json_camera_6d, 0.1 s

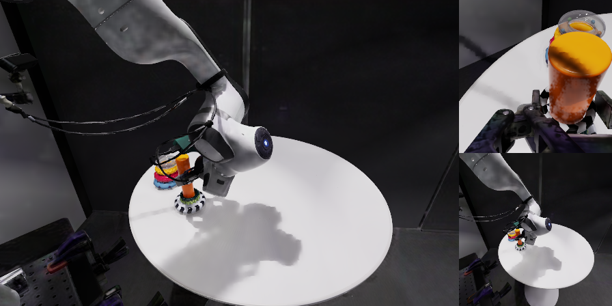R -139 73 743, -62 27 74, 64 -37 68, 61. Camera 541, -1 -88 -48
{"arm": {"position": [-0.139, 0.073, 0.743], "rotation": [-0.450, -0.891, -0.059, 0.640, -0.367, 0.675], "gripper": 0.061}}

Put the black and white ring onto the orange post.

{"arm": {"position": [-0.130, 0.099, 0.768], "rotation": [-0.455, -0.888, -0.063, 0.640, -0.376, 0.670], "gripper": 0.044}}
